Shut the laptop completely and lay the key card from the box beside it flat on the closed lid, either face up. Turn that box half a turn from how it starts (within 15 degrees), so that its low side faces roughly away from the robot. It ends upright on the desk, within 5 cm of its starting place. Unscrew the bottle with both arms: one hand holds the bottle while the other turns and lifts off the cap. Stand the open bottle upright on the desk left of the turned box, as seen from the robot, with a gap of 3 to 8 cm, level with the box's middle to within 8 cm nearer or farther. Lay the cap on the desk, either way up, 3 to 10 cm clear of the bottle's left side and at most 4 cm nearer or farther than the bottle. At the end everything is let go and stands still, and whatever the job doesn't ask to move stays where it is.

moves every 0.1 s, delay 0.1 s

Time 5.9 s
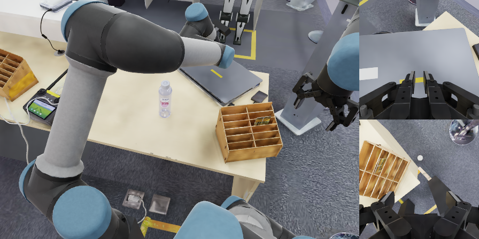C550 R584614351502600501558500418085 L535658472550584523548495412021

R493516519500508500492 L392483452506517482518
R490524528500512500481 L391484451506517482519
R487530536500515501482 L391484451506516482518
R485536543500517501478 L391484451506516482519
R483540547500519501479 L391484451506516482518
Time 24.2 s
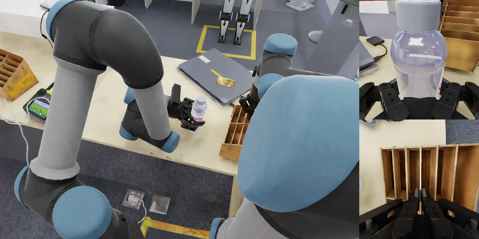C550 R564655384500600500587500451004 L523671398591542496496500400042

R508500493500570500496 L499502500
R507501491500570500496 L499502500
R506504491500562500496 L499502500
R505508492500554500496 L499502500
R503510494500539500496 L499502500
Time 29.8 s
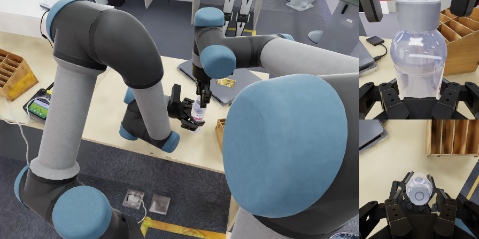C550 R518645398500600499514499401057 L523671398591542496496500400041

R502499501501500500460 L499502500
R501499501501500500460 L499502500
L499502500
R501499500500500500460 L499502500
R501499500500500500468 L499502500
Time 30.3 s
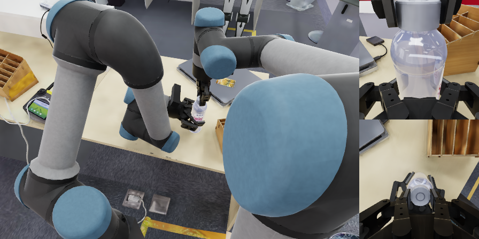C550 R518645398500600500514500401032 L523671397591542496496500400041

R501499500500495500468 L499502500
R501498500500491500468 L499502500
R501498500500483500490 L499502500
R501498500500477500490 L499502500
R501498500500473500490 L499502500
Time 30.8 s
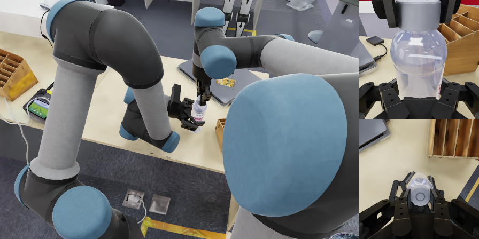C550 R518645398500600500525500403032 L523671397591542496496500400041

R501498500500470500490 L499502500
R501498500500469500490 L499502500
R501498500500468500490 L499502500
R501497500500463500490 L499502500
R501497500500459500490 L499502500
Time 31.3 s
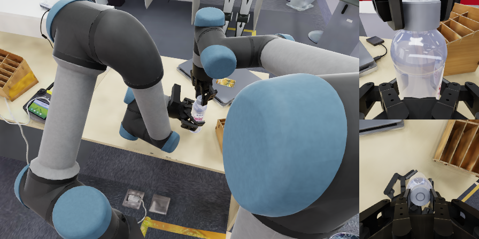C550 R518645398500600500556500417032 L523671397591542496496500400041

R501497500500450500490 L499502500
R501496500500443500490 L499502500
R501496500500437500490 L499502500
R501496500500434500490 L499502500
R501495500500431500490 L499502500
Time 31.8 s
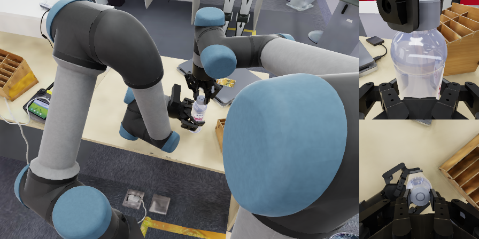C550 R518645398500600500592500462032 L523671397591542496496500400041

R501494500501429500490 L499502500
R501493500501428500490 L499502500
R501492500501427500490 L499502500
R501492500500427500490 L499502500
R501491500500427500490 L499502500
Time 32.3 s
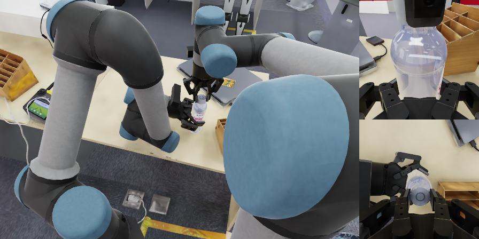C550 R518644398500600500596500528032 L523671397591542496496500400041

R501491500500435500490 L499502500
R501490500500442500490
R501485500500455500490
R501480500500466500490
R501482500500478500490 L499502500
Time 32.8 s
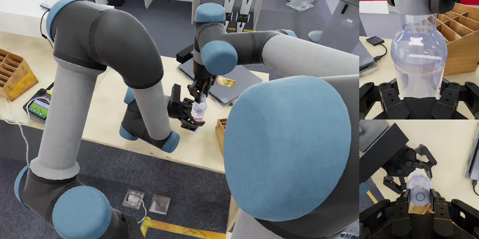C550 R518641398500600499560501580032 L523671397591542496496500400041

R501485500501487500490
R501489500501493500490
R501492501501497500490 L499502500
R501494501 L499502500
R501494501
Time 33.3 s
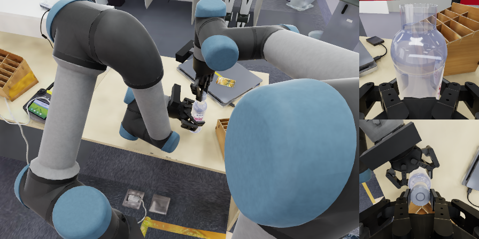C550 R518640398500600499553501585032 L523671397591542496496500400041

R501495501 L499502500
R501495501 L499502500
R501495501 L499502500500500501539
R501495501 L499502500500500501539
R501495501 L499502500500500501539
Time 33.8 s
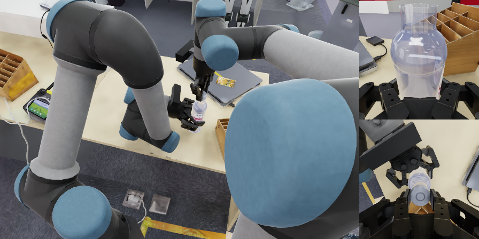C550 R518639398500600499553501585032 L523671397591542496496500400041

R501495501 L499502500499500500539
R500496501 L499501500499500500533
R500498500 L500500500500500500517
hold
hold
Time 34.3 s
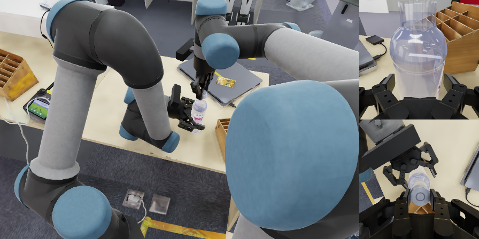C550 R518638398500600500553500585032 L523672397591542496496500400080

L492497500
L485495500
R492501501500498500490 L465488501
R484501503500496500490 L447482501
R465500507500492500490 L429473499500499502500
